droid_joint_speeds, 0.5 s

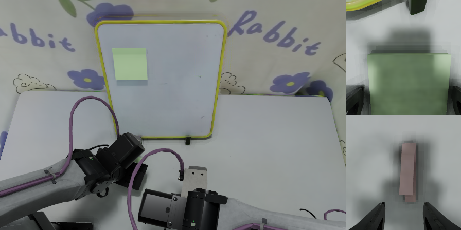R joints 79 93 62 -55 5 84, 71 -29 92, 11 3 -99, -8 -100 -4, 38. L joints -47 84 31 -23 -7 -27, 183 147 16, 25 -8 -97, -33 -95 0, 89. Camera 53 7 728, 38 1 -92, 2 -100 0

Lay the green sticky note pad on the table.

[0.00, 0.00, 0.00, 0.00, 0.00, 0.02, 0.58, 0.00, 0.00, 0.00, 0.00, 0.00, 0.00, 0.00]
